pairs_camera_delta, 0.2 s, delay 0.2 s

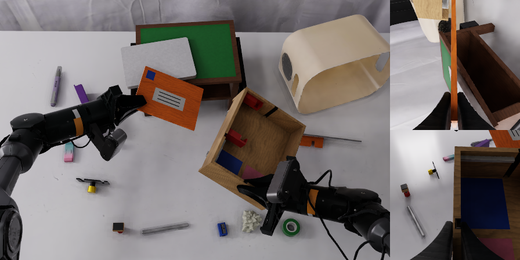R 101 112 850, -85 -12 51, 40 -78 49, 6. L -118 -56 893, 81 -29 51, -36 44 82, 5. Camera 972, 0 -45 -89

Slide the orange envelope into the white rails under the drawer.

R: position x=+0 y=+0 z=+0 grip=-6 | L: position x=+19 y=+12 z=-15 rotation rx=+2.6 ry=+4.9 rz=+5.7 grip=-5
